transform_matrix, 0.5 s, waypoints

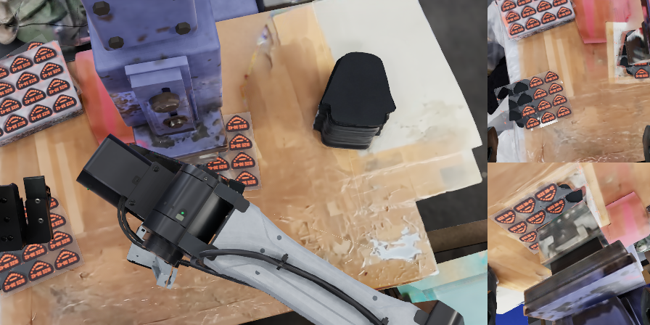R 304 83 207, 44 4 -90, 36 91 22, 97. L 273 276 302, 47 0 -88, 1 -100 1, 98. Camera 106 18 950, 28 -2 -96, -8 -100 0
right matrix: -0.823 0.360 0.439 0.304 0.419 0.907 0.042 0.083 -0.383 0.218 -0.898 0.207; gripper: 0.097
left matrix: 0.884 0.010 0.467 0.273 0.013 -1.000 -0.004 0.276 0.467 0.010 -0.884 0.302; gripper: 0.098

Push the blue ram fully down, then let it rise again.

right matrix: -0.814 0.357 0.458 0.299 0.425 0.904 0.051 0.081 -0.395 0.236 -0.888 0.216; gripper: 0.098
left matrix: 0.884 0.010 0.467 0.273 0.014 -1.000 -0.005 0.276 0.467 0.011 -0.884 0.302
